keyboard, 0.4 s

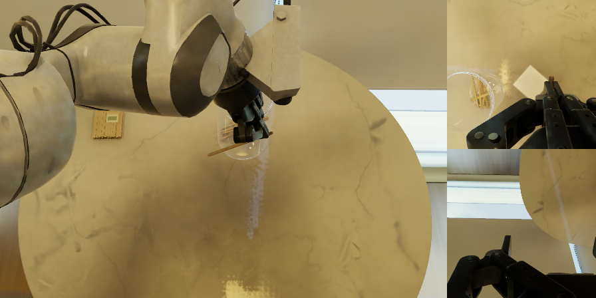R 361 582 343, -1 89 45, -100 -1 -1, 87. L 58 710 450, 34 94 -2, -8 1 -100, 4. Camera 958, 0 86 51, 100 0 0

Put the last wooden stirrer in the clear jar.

L> d3 r21 w46 k1 l8 x4
